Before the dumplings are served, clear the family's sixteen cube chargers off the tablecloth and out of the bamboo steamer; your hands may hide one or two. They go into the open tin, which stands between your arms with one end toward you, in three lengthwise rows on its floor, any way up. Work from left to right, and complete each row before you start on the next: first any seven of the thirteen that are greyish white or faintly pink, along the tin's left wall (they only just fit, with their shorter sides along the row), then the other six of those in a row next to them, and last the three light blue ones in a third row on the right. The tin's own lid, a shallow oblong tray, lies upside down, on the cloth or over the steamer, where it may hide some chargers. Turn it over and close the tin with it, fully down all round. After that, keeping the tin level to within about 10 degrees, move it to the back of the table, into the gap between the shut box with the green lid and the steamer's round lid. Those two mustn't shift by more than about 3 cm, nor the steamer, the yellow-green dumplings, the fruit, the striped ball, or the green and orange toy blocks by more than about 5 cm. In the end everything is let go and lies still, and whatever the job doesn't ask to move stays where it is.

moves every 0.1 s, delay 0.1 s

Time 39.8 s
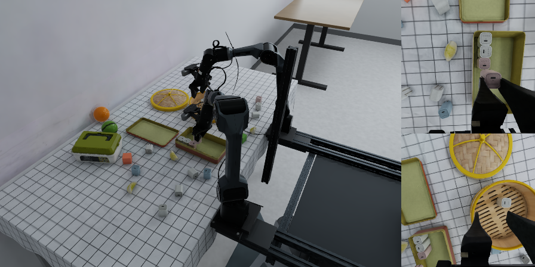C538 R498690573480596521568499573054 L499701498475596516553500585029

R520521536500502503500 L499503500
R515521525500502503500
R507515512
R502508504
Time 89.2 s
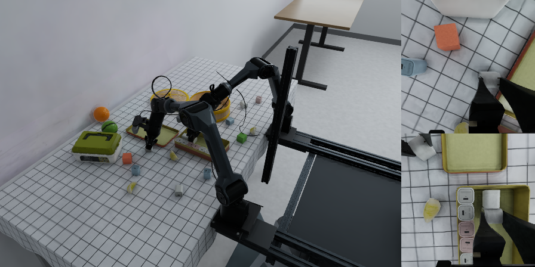C538 R491713512472595516551501586034 L443714501469595503505499600034

R500500500500499500507 L501483499
R500495500 L501470499
R501490500 L501458499
R501477500 L501457500
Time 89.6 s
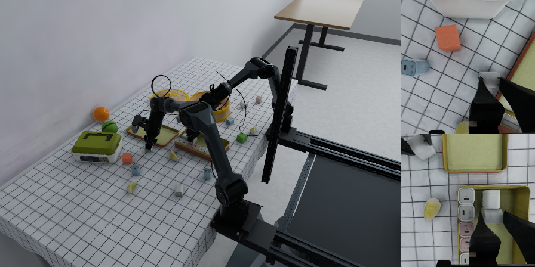C538 R491713512472595516550500587041 L443713500470595501506501600034

R502465501 L501461502503499501490
R504462509499502499500 L501468502504499502490
R505464516499503499500 L500474503504500502490
R508473534499505498500 L504476505504501502490
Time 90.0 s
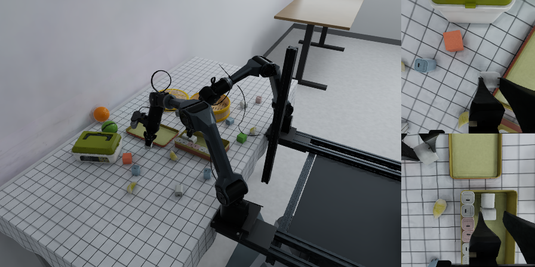C538 R490704513471595516550501587041 L443708500471596498505503600034

R510478547500507498500 L508476506505501502490
R516480563499509497507 L525474514505505502490
R522481573499510496507 L541473520504509502490
R532482580499511496509 L560473525504514502490
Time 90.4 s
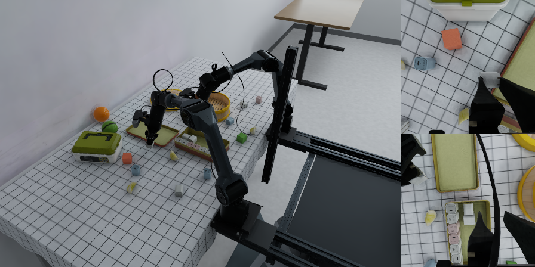C538 R492697529473595518556501583045 L447707501471596499509503600034

R539482582499511497505 L571473526505516502490
R549485581499512497505 L577473521505518502490
R556488579499513497500 L580473517505519502490
R564494572498513498500 L576476510505518502490
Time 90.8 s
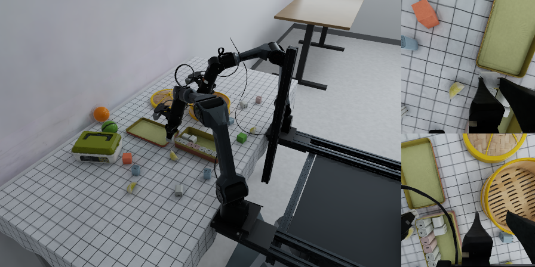C538 R503691558478595520567500574053 L470704508472596505528503596034

R568499566498514499500 L575481505505517501490
R571505555498514500500 L562487501505514501490
R570509547499513501500 L550490499505512501490
R567513536500513501500 L531492500506507501490
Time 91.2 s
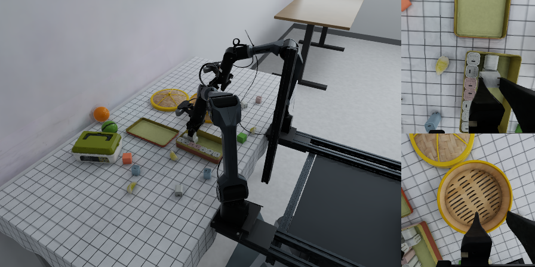C538 R526690580483596523579499562054 L494704509474596510547503588034

R565516528500512501500 L516492500506503501490
R559519519500511502500 L506488502506501501490
R554521513500510502500 L502485502505500501490
R543524507501509502500 L501483503505500501490
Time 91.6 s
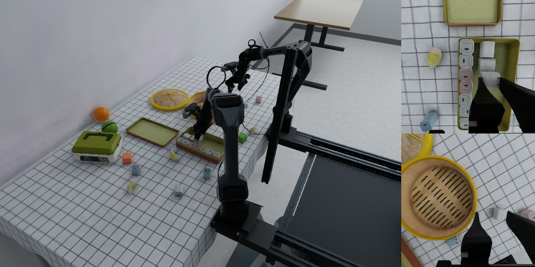C538 R547696590487596525587499550054 L499706509474596512552503586034

R536527504501508502500 L501483502505499501490
R523524502501506502500 L501483502505499501490
R514520500500504502500 L501483502505499501490
R505512499500502502500 L501486502504500500490
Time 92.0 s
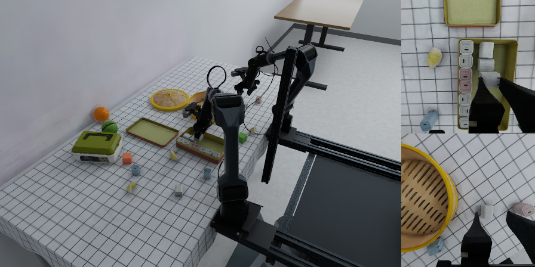C538 R559704592489596527590498543054 L499705509474596513551502586034

R502506499 L501492501
R500503498 L500497500
R500503497
R501503497
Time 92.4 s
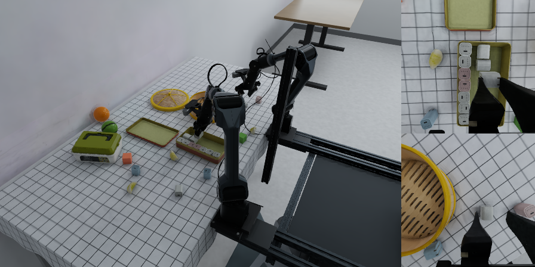C538 R560705593488595528591499543054 L499702509473595516551500586034

R501503497
R501502497
R500501498
hold
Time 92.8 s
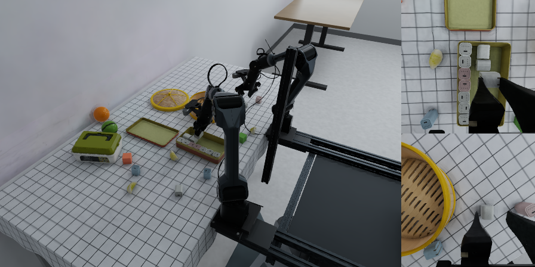C538 R560706592488595527591500542054 L499702509473595516551500586034

hold
hold
R500505500 L504500499500501500490
R501511500 L507500497500502501490
R502520500 L509500496
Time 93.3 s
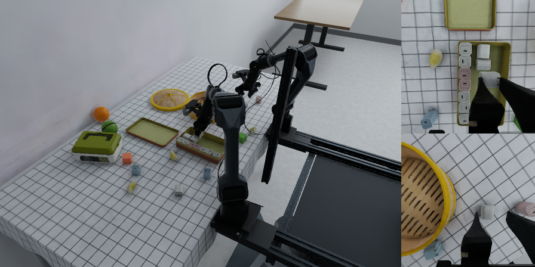C538 R560707592487595527591500542054 L500702509474595516552500586034

R502526499500501500500 L510500497500503500490
R502525500 L507502499
R502522500 L503505500
R501514501500501500489 L502512500
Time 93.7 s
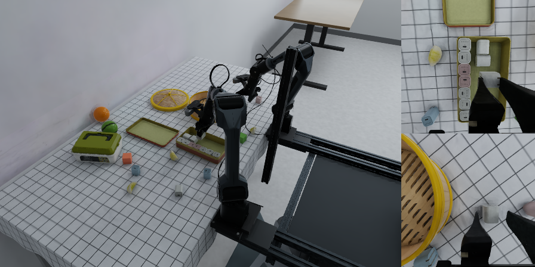C538 R561714592487595528591501542054 L502702508474595517553500585034

R500508501500500500489 L502517501
R500503501500500500468 L501522501
R501502500500500499474 L501526502
R502503499499501499486 L498526502
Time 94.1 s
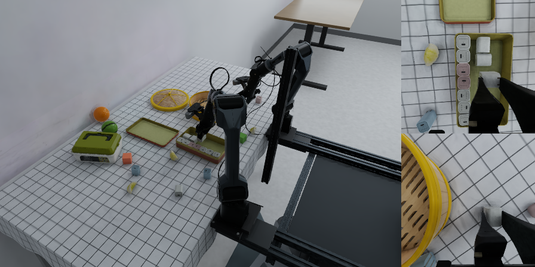C538 R560716592486595528591501542030 L503706508475595518554498584034

R501502499499501499489 L496523502
R501502500500500499489 L494516502
R501502499500500499489 L493510502
R501502499 L493507501
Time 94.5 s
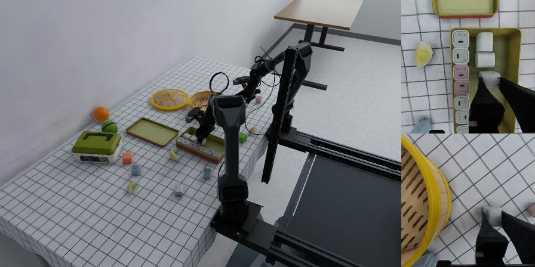C538 R560716592486595529591501540029 L502711509475595518555498584034

R501502499 L494506500
R501502499 L496505500
L497505501
L497505501
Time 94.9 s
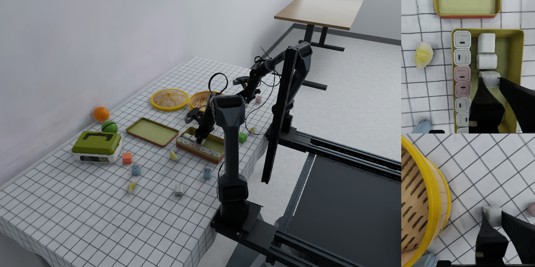C538 R560716592486595529592501540029 L502711508475595518554498584034

L497505501
L497503501
L498501501
L499499502
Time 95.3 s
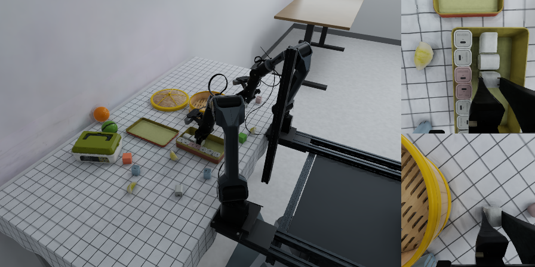C538 R560716592486595529591501541029 L501713508475595517554500584034

hold
hold
hold
hold
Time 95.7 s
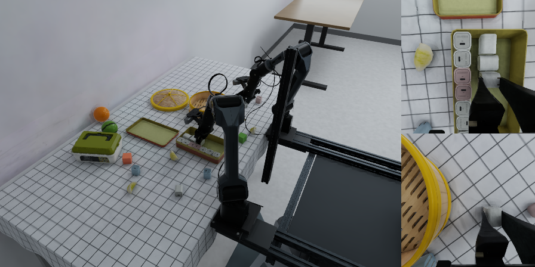C538 R560716592486595529591501541029 L501713509474595517555500584034

hold
R501489499 L500500499500500500514
R501478499 L500500499500500500506
R501460499 L500495499
R499443501 L500491499
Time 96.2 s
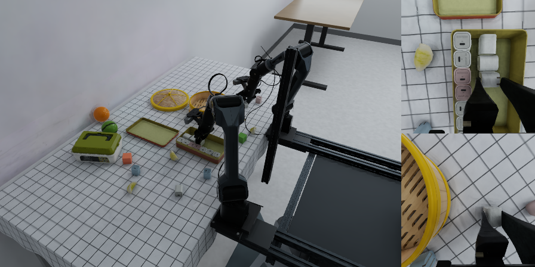C538 R561714591488596527591500541029 L501713509474595517555500584041

R497441503 L500477499
R498446502 L500465498
R492459498500499502490 L492460487500497500500
R486468496500498502490 L484462477500495499500
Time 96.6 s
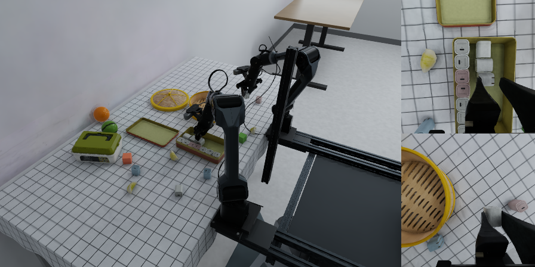C538 R561700592489596527591498541029 L500706510473595518555499584039

R474470492499495503490 L473470461499492499500
R466468488499494503490 L466477449499490498500
R457465482499492502490 L463483434498487498510
R452464477499491501490 L464487424498485498510
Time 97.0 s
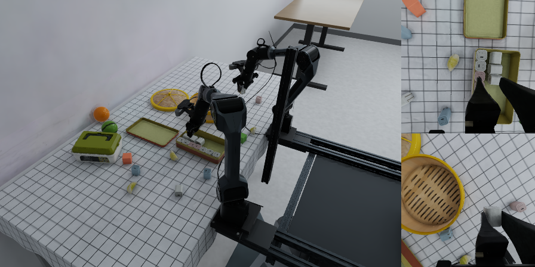C538 R553692589487596525588500547029 L490696499471594517547499589042

R447464468499490500490 L470492416498484498512
R445465461499490500490 L476496413498484498507
R444469450500489501490 L486503413499484498507
R444473443500488502490 L493508415499484498500
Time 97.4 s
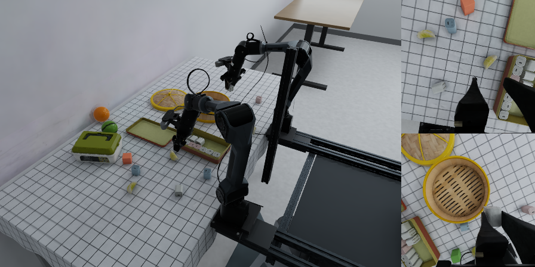C538 R535683579485596522581499559029 L478692472469595509529500596056

R447482433500488503490 L502515425500485498500
R451489426500488504490 L507520434501486499500
R459498419500489503490 L510526447501489499500
R465504415500490502490 L511529457501491499500
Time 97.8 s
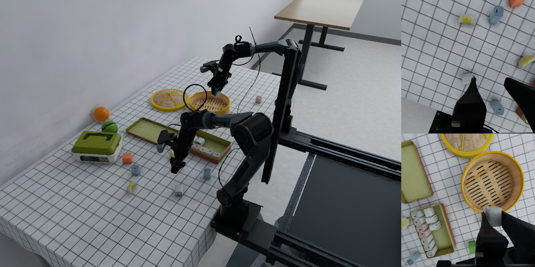C538 R517680556481596520570499571029 L477696446469595502511501599059

R474510414500491502490 L509525474501494499500
R481514414500491502490 L507521486502497500500
R489517419500492503490 L504512495
R492519423499492505490 L503506498
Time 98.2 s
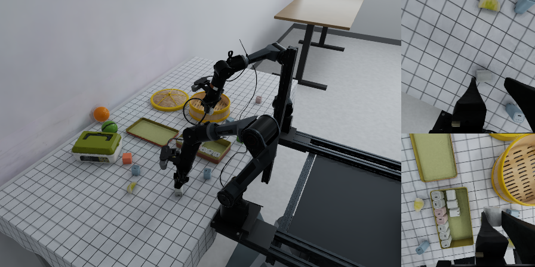C538 R510688528481596519561496579029 L479704437470595500504501600059

R496524435499494506490 L503503499
R498528444498495506490 L503502499
R499525462498497505490 L504502499
R499522477498499504490 L504502499
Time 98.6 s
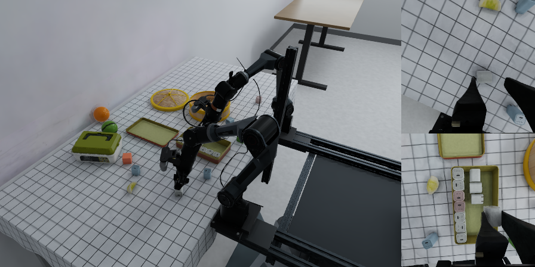C538 R509699507476595518554497584029 L479705437469595501504500600059

R499509489498500503490 L503502499
R497500496498501503490 L502501500
R497493498
R497491499
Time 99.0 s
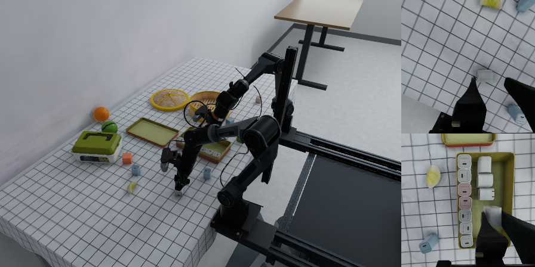C538 R509705503475595518553498585029 L480705437470595501504500600059

R498491499
R498491499
R498492500
R498492499
R499493499
R499494500
R499496500
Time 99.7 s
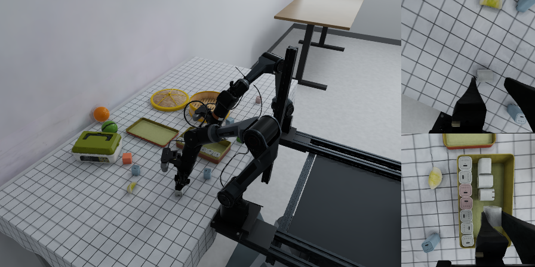C538 R509704503474595517554500584029 L480705437470595502504499600059

R499498500
hold
hold
hold
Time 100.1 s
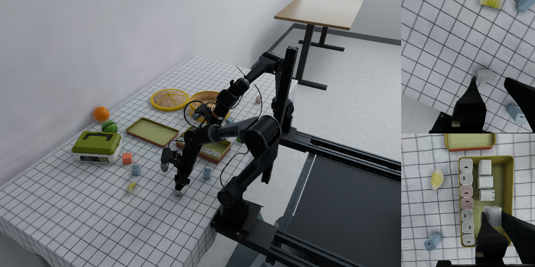C538 R509704502473595516554501584029 L480705437470595502504499600059

R500505500 L500506500
R500509500 L500511500
R500517500501500501490 L499520501
R501524500 L499526501
R501529500502500501490 L498526501499499501500
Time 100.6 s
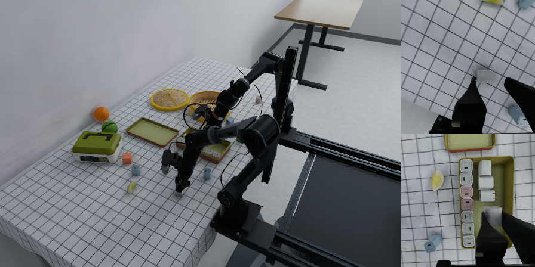C538 R508705503472594516554502584029 L480709437470595503504498600059

R501532499 L498523501
R498527500 L498514501499500501489
R496522501 L499508501499500500489
R497515502 L500504500499500500468
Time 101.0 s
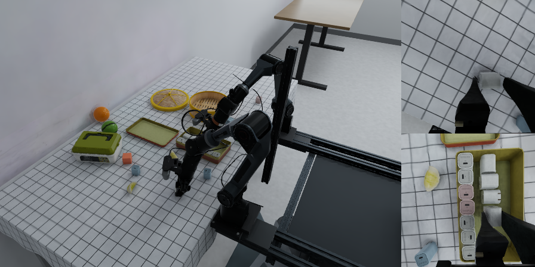C538 R508711503470594518554502584029 L480715437468595503503498600051

R498511502 L501503499499500499473
R499509503 L501503499498500499486
R499508502 L501503499498501499489
R500507502 L501503499498500499489
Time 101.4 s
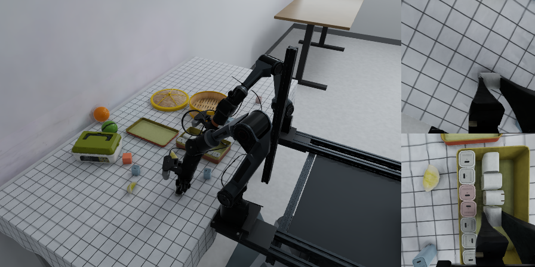C538 R507713503470594517554502584029 L480715437468595503503498600034

R500507501 L501503499499500499489
R500507501 L500502499
R500507501
R500506501
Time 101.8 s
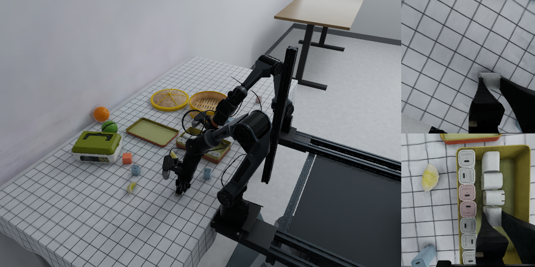C538 R507713503471594518554501584029 L480715437468595503503499600034

R500504501
R500502501
hold
hold
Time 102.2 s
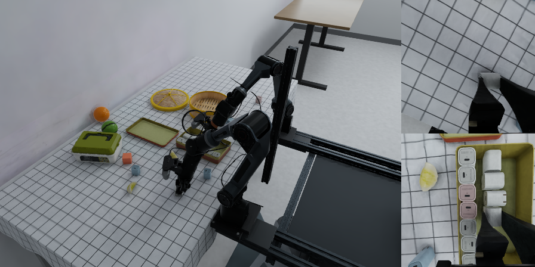C538 R507714503471594518554501584029 L480715437468595503503499600034

hold
hold
R501501500500500501514 L500491500
R501500500500500501506 L500481500
R501495500 L501470505499501499490
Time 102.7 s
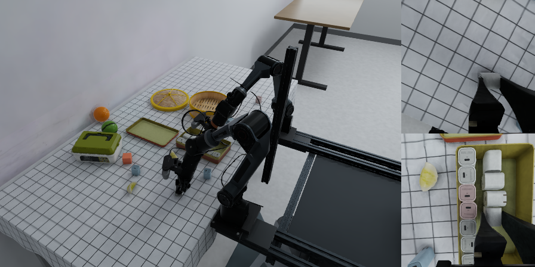C538 R507715503471594518553501585035 L480714437468595502504499600034

R501489500 L499459511500502500490
R501474500 L498462522502504501490
R501459499 L499470531502507502490
R501455501 L502478541502509502490
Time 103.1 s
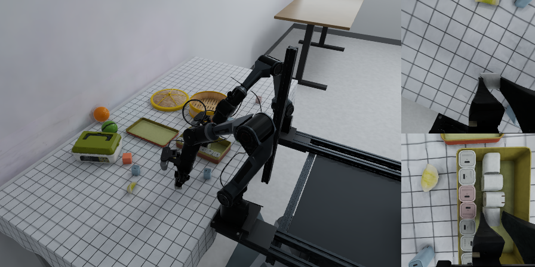C538 R506712503470594518553500585035 L480706441471596500507502600034

R501458504499502500500 L504482547502510501490
R500471517499505499500 L509485553502510501490
R498480530499509499500 L512485557501511501490
R497484548499514499509 L520486561501512501490
